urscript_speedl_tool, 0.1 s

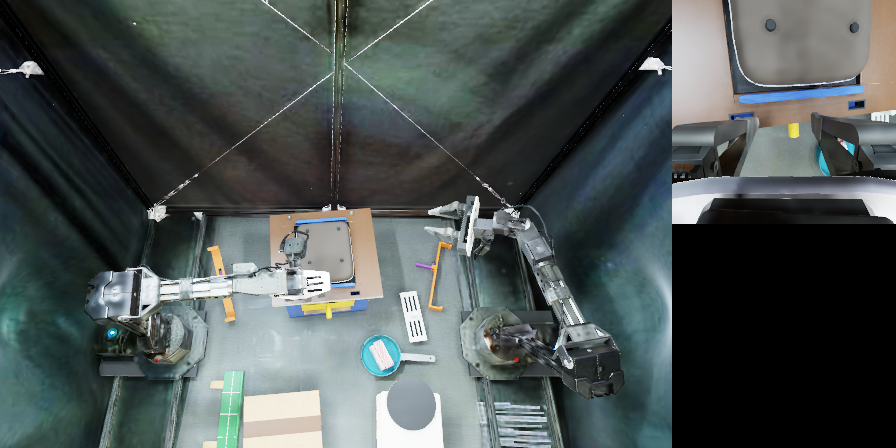R 261 931 474, -86 42 28, 31 1 95, 40. L -43 1029 319, 26 93 25, 96 -27 3, 46. Camera 1238, 2 90 45, 100 -2 0

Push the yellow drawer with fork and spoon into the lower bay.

speedl(in_tool([0.000, 0.000, 0.000, 0.00, 0.00, 0.00]), a=5) # right
rq_move(87) # right
speedl(in_tool([-0.092, 0.024, 0.011, 0.19, 0.18, 0.13]), a=5) # left
rq_move(67) # left
